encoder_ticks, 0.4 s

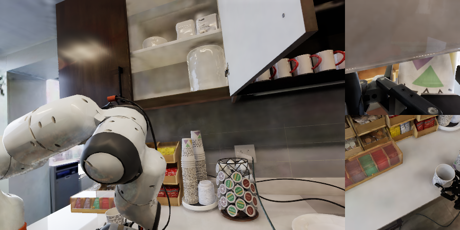R joints -58 73 30 -138 91 119 154, 391 192 58, 59 81 3, -81 59 0, 88. Camera 12 -614 469, 71 69 8, 70 -71 -10
1385,2880,2389,480,3080,3401,3796,88

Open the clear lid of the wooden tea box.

1348,2778,2407,395,3109,3435,3812,88
